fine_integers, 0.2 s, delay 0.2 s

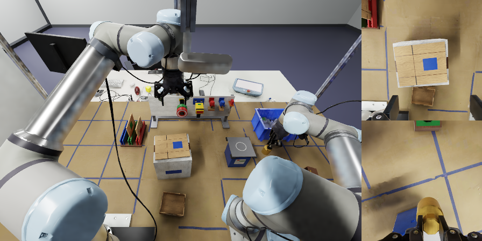R 398 -480 230, -6 5 -100, -95 29 7, 23. L 423 19 496, 0 0 -100, 4 -100 0, 87. Camera -70 -12 926, 68 1 -73, 0 -100 0
39825,-47969,22958,18582,-25100,-1169,2321,42292,1903,49609,-31399,-649,53,8722

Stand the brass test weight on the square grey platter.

44183,-36179,24371,18640,-25220,10,1,42292,1895,49587,-31392,-650,36,8754
